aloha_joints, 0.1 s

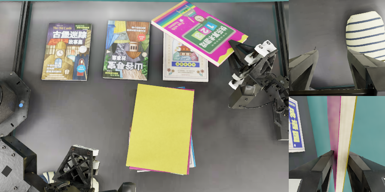R joints 11 -7 76 70 -72 -90, 140 -216 154, 79 59 -17, 33 -19 92, 13. L joints -36 7 -3 7 87 -24, -206 130 227, 12 -6 -99, -97 20 -13, 37. Camera -169 0 809, 25 2 -97, 2 -100 -2
[-0.620, 0.130, -0.061, 0.130, 1.522, -0.420, 0.60, 0.189, -0.128, 1.322, 1.220, -1.254, -1.575, 0.21]

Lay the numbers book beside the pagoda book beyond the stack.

[-0.620, 0.131, -0.061, 0.130, 1.522, -0.420, 0.59, 0.267, -0.058, 1.262, 1.490, -1.299, -1.655, 0.00]
